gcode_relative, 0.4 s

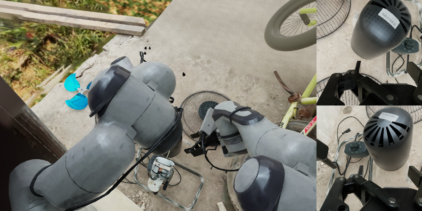R 492 68 127, -36 61 -71, 93 19 -31, 86. L 469 246 126, -12 -53 -84, -95 -18 25, 88. Camera 96 -53 1141, 41 29 -87, 58 -82 0

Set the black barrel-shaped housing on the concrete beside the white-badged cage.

T1 G91 G1 X-0.6 Y0.2 Z0.2 A0.0 B0.0 C0.0 S85.3
T2 G91 G1 X1.0 Y0.1 Z2.0 A-0.1 B-0.1 C0.1 S88.2
